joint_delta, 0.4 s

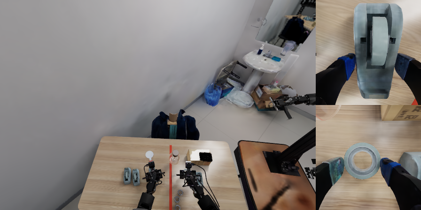R joints 21 19 -38 72 31 -25 -45, 369 -122 64, 55 1 -84, 2 -100 0, 48. L joints -18 -4 16 72 -9 32 68, 332 132 53, 30 10 -95, 31 -95 0, 52. Camera -69 66 1278, 68 4 -73, 6 -100 -1

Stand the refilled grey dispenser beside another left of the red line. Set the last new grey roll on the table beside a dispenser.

R448556521676432487432457 L539447461533466463496459
